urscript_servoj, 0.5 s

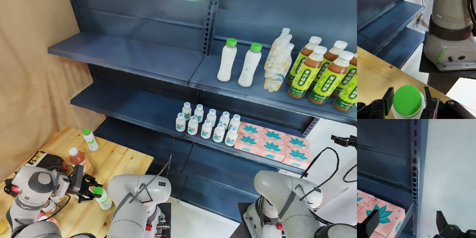R joints -18 -67 -56 -155 0 137 -65, 240 -657 413, 85 0 -53, 0 -100 0, 88. L joints -2 -67 87 -143 35 85 119, 74 539 175, 12 -69 -71, -98 -18 0, 51. Camera -352 166 1118, 71 -2 -71, -1 -100 2
servoj([-0.3060, -1.1692, -0.9809, -2.7081, 0.0053, 2.3964, -1.1410]) # right
rq_move(0) # right
servoj([-0.0429, -1.1768, 1.5267, -2.4990, 0.6049, 1.4768, 2.0802]) # left
rq_move(108) # left

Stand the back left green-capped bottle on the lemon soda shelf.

servoj([-0.0460, -1.1764, 1.5257, -2.4949, 0.6005, 1.4764, 2.0801]) # left
rq_move(252) # left
